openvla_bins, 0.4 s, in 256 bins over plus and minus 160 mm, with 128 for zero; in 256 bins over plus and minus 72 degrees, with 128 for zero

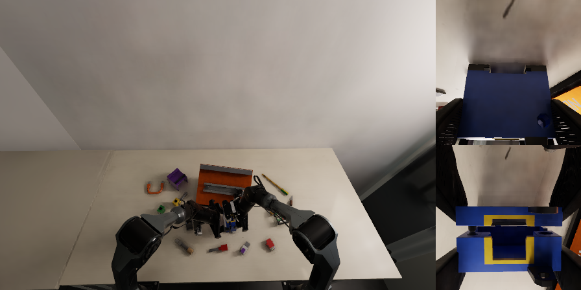R 74 334 870, -29 69 67, -19 -72 66, 76. L 28 345 868, 64 43 64, -18 -72 67, 76. Camera 926, 2 -67 -74

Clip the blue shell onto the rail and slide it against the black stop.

128 128 128 128 128 128 88 128 128 128 128 128 128 89
